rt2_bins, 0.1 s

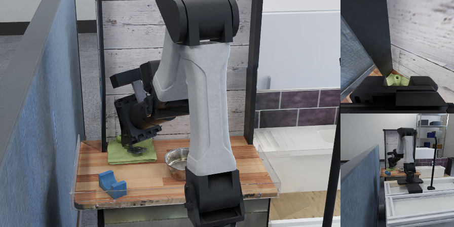R 398 128 22, 72 47 -51, 55 -83 1, 14. Camera -683 144 582, 91 -9 -41, -10 -99 0

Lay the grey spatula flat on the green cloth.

0 128 128 128 128 128 128 71
